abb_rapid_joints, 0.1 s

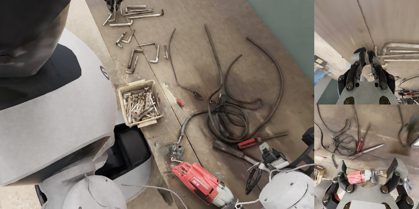R joints -46 -18 72 -114 -15 15 80, 460 -348 220, 55 14 -82, 26 -97 1, 120. L joints -60 -35 105 -99 -95 33 -16, 284 525 27, -5 8 -100, 93 -37 -7, 7. Camera 145 -233 775, 14 30 -94, 91 -42 0
T_ROB_R: MoveAbsJ [-46.3,-18.2,71.7,-114.0,-15.2,14.6,79.7], vmax, fine, tool0;
T_ROB_R: g_MoveTo 120.2;
T_ROB_L: MoveAbsJ [-60.1,-35.3,104.9,-99.1,-94.9,33.2,-16.2], vmax, fine, tool0;
T_ROB_L: g_MoveTo 7.3;

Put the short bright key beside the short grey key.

T_ROB_L: MoveAbsJ [-58.6,-34.7,103.8,-98.6,-95.0,32.8,-15.7], vmax, fine, tool0;
T_ROB_L: g_MoveTo 0.0;
